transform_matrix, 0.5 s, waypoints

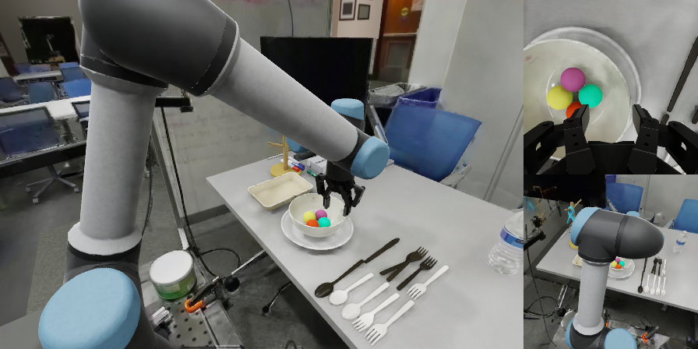R 586 87 112, -1 0 -100, 29 -96 0, 50. Camera 94 -324 575, 45 75 -49, 84 -54 -5
matrix: 0.958 0.288 -0.005 0.586 0.288 -0.958 -0.003 0.087 -0.006 0.001 -1.000 0.112; gripper: 0.050

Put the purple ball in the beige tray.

matrix: 0.940 0.341 -0.002 0.598 0.341 -0.940 -0.001 0.152 -0.002 0.000 -1.000 0.111
